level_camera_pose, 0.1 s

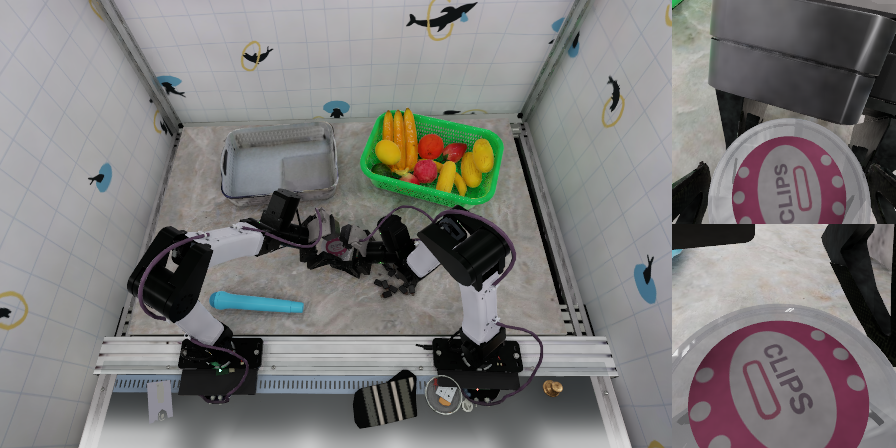R -45 936 434, -91 37 19, 21 0 98, 72. L -50 891 434, 80 59 6, 9 -3 -100, 83. Camera 971, -5 87 49, 100 5 0
R489734358409537519521500598072 L487723359580559506509497400083

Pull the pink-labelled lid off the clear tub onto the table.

R491741355412544517522506597055 L484716358581559506509498400068
